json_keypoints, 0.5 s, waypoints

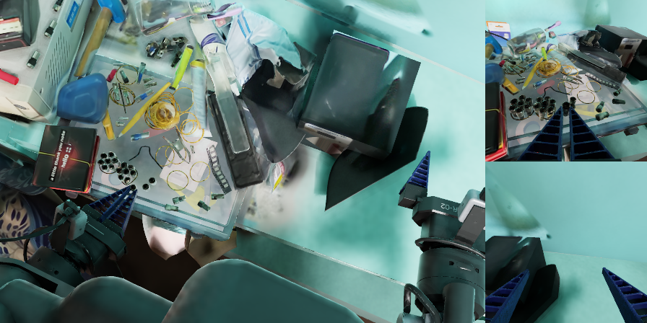R 436 -218 193, 95 15 -26, 15 -99 -1, 103. L 202 243 99, 94 -20 -26, -17 -98 13, 10. Camera 129 7 1084, 19 9 -98, 41 -91 0
{"right": {"points": [321.3, -236.2, 224.9, 426.5, -157.3, 194.2, 445.0, -279.3, 192.4]}, "left": {"points": [89.1, 266.8, 130.3, 199.9, 228.5, 100.5, 204.9, 258.1, 96.6]}}

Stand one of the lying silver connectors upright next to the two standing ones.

{"left": {"points": [87.9, 269.8, 114.8, 199.1, 234.7, 84.7, 202.9, 254.2, 82.9]}}
